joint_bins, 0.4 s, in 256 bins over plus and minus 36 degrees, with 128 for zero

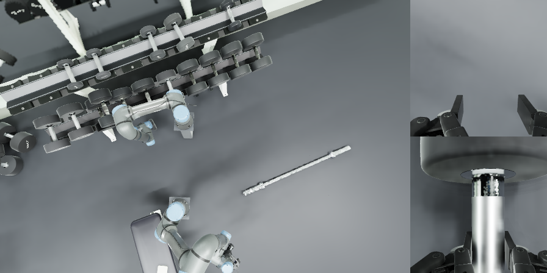R joints -67 -174 -108 1 74 174, 447 -383 55, -6 -31 -95, -50 83 -24, 34. L joints 62 -125 -125 -19 100 7, -388 653 381, -10 -14 -98, 58 80 -17, 62. Camera -195 158 2266, 1 -21 -98, -100 -3 0

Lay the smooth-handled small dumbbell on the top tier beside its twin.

128 130 128 127 128 128 0 128 128 128 128 128 128 180
